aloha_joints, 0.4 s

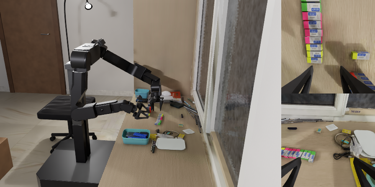R joints 4 6 -1 -106 -4 0 32, 446 -236 105, 94 -1 -34, 0 -100 3, 99. L joints 59 -8 -72 53 38 -51 -58, 504 -22 47, 7 -20 -98, -99 13 -10, 50. Camera 545 -1772 813, -9 94 -34, 100 9 0
[1.032, -0.133, -1.253, 0.927, 0.659, -0.896, -1.018, 0.50, 0.062, 0.101, -0.015, -1.848, -0.075, 0.006, 0.557, 0.99]

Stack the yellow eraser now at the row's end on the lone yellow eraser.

[1.080, -0.067, -1.274, 0.762, 0.598, -0.948, -0.913, 0.49, 0.062, 0.105, -0.018, -1.844, -0.079, 0.008, 0.553, 0.99]
